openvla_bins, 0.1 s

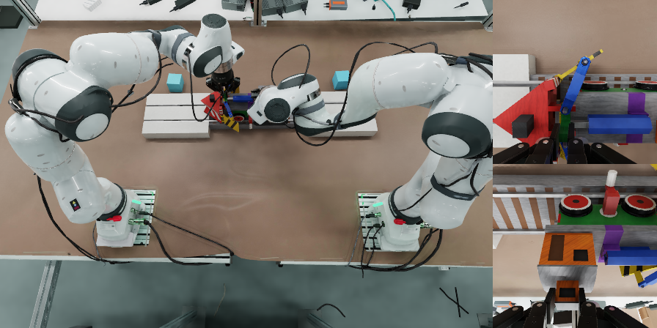R 81 -281 1113, -1 -39 92, -100 1 0, 29. L -84 -276 1147, 2 37 93, 100 -1 -2, 12. Camera 1157, -2 -36 -93

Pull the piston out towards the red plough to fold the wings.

128 128 128 128 128 128 86 128 128 128 128 128 128 0
